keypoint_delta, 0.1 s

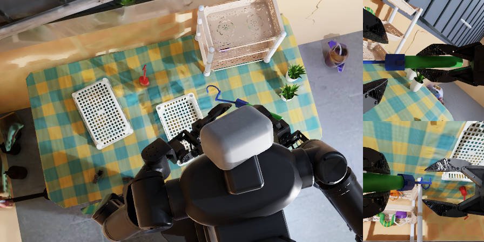R 270 1619 288, -50 55 67, -26 -83 49, 30. L 184 1638 285, 79 20 58, 20 81 -55, 65. Camera 1798, 0 99 15, 100 0 0

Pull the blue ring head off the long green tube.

R500500500492475515508525485 L502501501502504498500497503
